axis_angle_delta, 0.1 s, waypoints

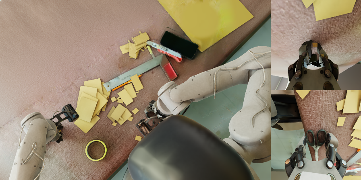R 230 -112 12, 0 26 -96, 100 0 0, 66. L 435 240 12, 0 0 -100, -100 2 0, 14. Camera 194 25 1173, 15 -12 -98, -64 -77 0

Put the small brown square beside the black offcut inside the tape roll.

right position: -0.1 -0.1 0.0; rotation: 0.77 -0.05 -0.63 0.2; gripper: 4.0
left position: 0.0 0.0 0.1; rotation: -0.57 0.64 0.51 0.3; gripper: 0.6
